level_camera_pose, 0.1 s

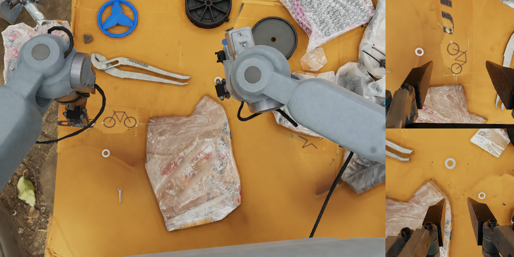R 81 1106 278, -9 98 15, 97 5 25, 26. L -213 1067 232, 2 100 0, 15 0 99, 61. Camera 1193, 0 99 17, 100 0 0
R520777319491598515597505525026 L447767308502600500515500599061

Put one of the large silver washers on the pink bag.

R517785330500600504597499526026 L446765305500600500517500599062
